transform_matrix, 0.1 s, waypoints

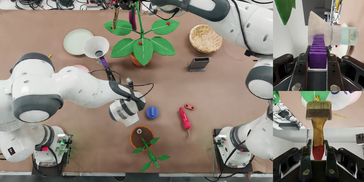R 560 112 477, 16 81 -56, -98 17 -3, 30. L 369 201 189, 90 43 2, 3 -1 -100, 23. Camera -84 17 1053, 35 1 -94, 0 -100 -1
right matrix: -0.070 -0.985 0.161 0.560 -0.557 0.172 0.812 0.112 -0.827 -0.033 -0.561 0.477; gripper: 0.030
left matrix: 0.431 0.027 0.902 0.369 -0.902 -0.009 0.431 0.201 0.020 -1.000 0.021 0.189; gripper: 0.023

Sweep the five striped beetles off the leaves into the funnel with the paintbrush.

right matrix: -0.094 -0.976 0.199 0.564 -0.534 0.218 0.817 0.092 -0.840 -0.029 -0.541 0.478; gripper: 0.000
left matrix: 0.189 0.041 0.981 0.411 -0.982 -0.014 0.190 0.226 0.022 -0.999 0.037 0.210; gripper: 0.000
